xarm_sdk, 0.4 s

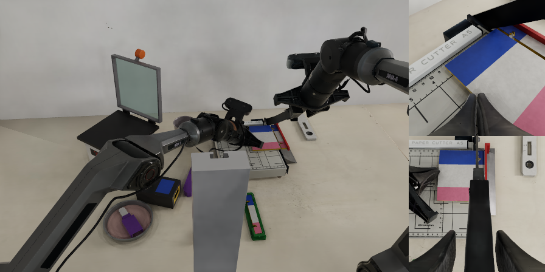R 385 -266 177, 48 1 -88, 1 -100 -1, 34. L 509 -169 13, 57 -54 -62, -68 -73 0, 0. Camera -227 20 603, 78 -7 -62, -9 -100 0
right.set_servo_cartesian([385.3, -265.8, 177.0, -179.5, -28.9, 0.6])
right.set_gripper_position(290)
left.set_servo_cartesian([509.0, -168.6, 12.6, 179.8, -51.8, -42.9])
left.set_gripper_position(0)

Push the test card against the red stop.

right.set_servo_cartesian([385.6, -265.8, 177.6, -179.5, -29.0, 0.6])
right.set_gripper_position(287)
left.set_servo_cartesian([505.0, -164.8, 11.4, 179.9, -51.0, -42.9])
